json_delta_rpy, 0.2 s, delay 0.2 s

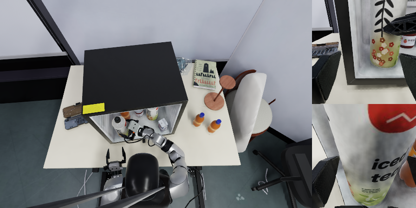R 303 143 146, 30 93 -23, 95 -31 0, 83. L 181 181 127, 98 14 11, 14 -99 -8, 71. Camera 6 -40 1031, 45 0 -89, 0 -100 0

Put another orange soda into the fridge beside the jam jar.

{"right": {"position": {"x": -7.4, "y": -27.8, "z": -4.7}, "rotation": {"roll": 1.2, "pitch": -0.2, "yaw": -2.4}, "grip": 1.00}, "left": {"grip": 0.85}}
